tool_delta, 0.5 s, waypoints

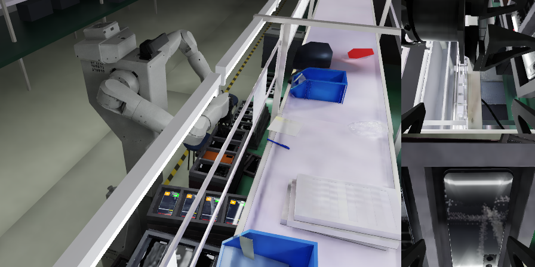R 155 1212 1809, 3 100 -1, 31 0 95, 83. L 193 1133 1924, 34 0 -94, 0 100 -1, 89. Camera 1603, 0 56 83, 100 0 0

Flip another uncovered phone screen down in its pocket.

R503414493501503502497 L500500500500500500501
